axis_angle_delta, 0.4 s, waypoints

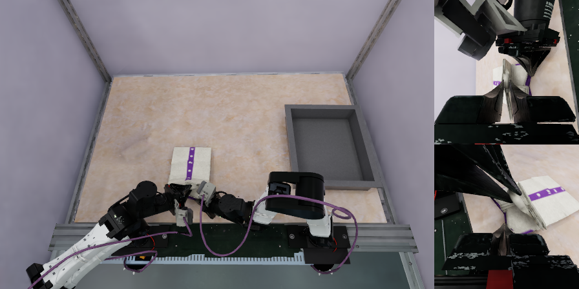R 121 109 18, 42 86 -29, 90 -44 0, 0. L 141 131 89, 40 -83 -39, -66 3 -75, 12. Camera -173 7 947, 50 3 -87, 1 -100 -3

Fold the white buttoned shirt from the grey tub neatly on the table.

right position: -0.3 -0.5 -0.6; rotation: -0.86 0.35 0.38 1.6
left position: 0.1 -0.1 0.3; rotation: -0.26 -0.91 -0.32 0.7; gripper: 0.0
